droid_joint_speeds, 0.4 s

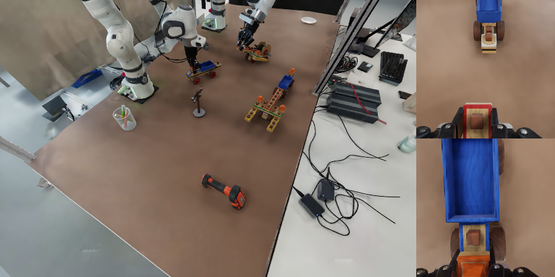R joints 39 -11 10 -166 6 157 -17, 233 -265 87, 2 3 -100, 87 -50 0, 32. L joints -9 29 -34 -113 -30 140 103, 417 40 141, -28 -50 -82, -87 49 0, 32. Camera 821 -1087 765, -29 48 -83, 87 49 -2

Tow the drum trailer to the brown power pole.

[0.00, 0.00, 0.00, 0.00, 0.00, 0.00, 0.00, 1.00, 0.02, -0.01, 0.00, -0.01, 0.00, -0.01, 0.02, 1.00]
